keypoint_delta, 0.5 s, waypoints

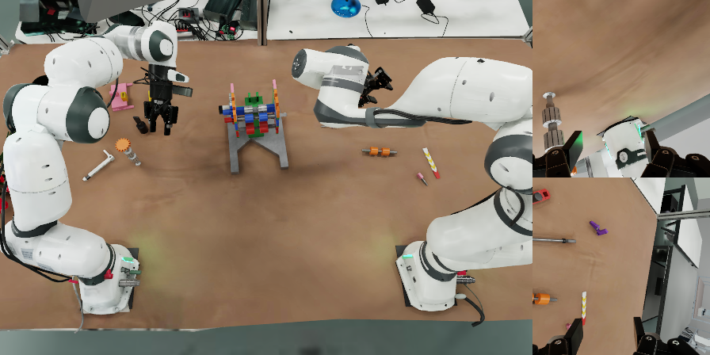R 350 851 640, 79 59 20, 55 -81 21, 56. L -374 1021 608, -10 62 -78, 85 -35 -40, 63. Camera 1172, 0 92 39, 100 0 0

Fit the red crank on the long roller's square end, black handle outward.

R581522644400543449441600393 L503579486353450495371394554
